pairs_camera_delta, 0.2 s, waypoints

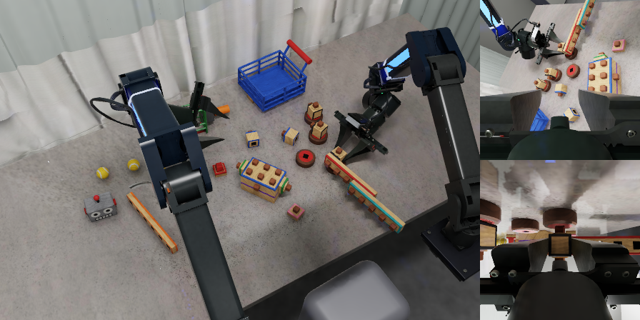R 260 -14 1236, -66 75 7, 64 61 -47, 31. L -39 -70 1044, 82 12 56, -24 96 16, 45. Camera 1037, -1 -59 -81

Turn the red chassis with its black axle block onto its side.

R: position x=-1 y=-2 z=-4 rotation rx=+0.1 ry=-0.3 rz=+0.1 grip=-31 | L: position x=+0 y=+0 z=+0 grip=+1
